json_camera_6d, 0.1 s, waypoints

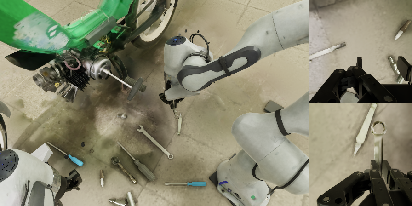R 89 12 960, 5 67 74, -97 21 -13, 13. L -276 294 652, 0 53 85, 70 -61 38, 59. Camera 904, 0 -53 -85
{"right": {"position": [0.089, 0.012, 0.960], "rotation": [0.237, 0.711, -0.662, -0.970, 0.207, -0.125], "gripper": 0.013}, "left": {"position": [-0.276, 0.294, 0.652], "rotation": [-0.717, -0.590, 0.371, 0.697, -0.606, 0.383], "gripper": 0.059}}

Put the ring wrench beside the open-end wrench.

{"right": {"position": [0.075, 0.085, 0.908], "rotation": [0.609, 0.587, -0.534, -0.789, 0.520, -0.328], "gripper": 0.001}, "left": {"position": [-0.277, 0.294, 0.651], "rotation": [-0.714, -0.594, 0.372, 0.700, -0.604, 0.380], "gripper": 0.059}}
